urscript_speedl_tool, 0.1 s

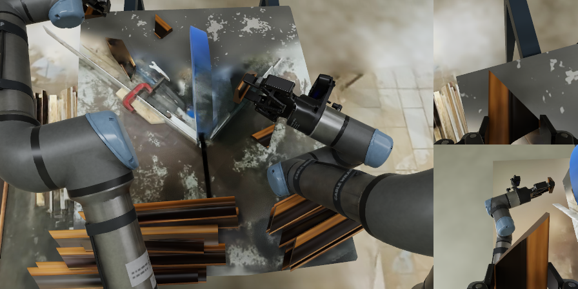R 96 642 393, -88 -1 47, -1 100 0, 55. L -334 838 764, 5 95 31, 98 0 -18, 55. Camera 939, 5 93 37, 100 -5 0

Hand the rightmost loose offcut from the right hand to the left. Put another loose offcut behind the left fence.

speedl(in_tool([0.000, 0.000, 0.000, 0.00, 0.00, 0.00]), a=5) # right
rq_move(211) # right
speedl(in_tool([-0.007, 0.005, 0.102, 0.00, 0.02, 0.00]), a=5) # left
rq_move(213) # left
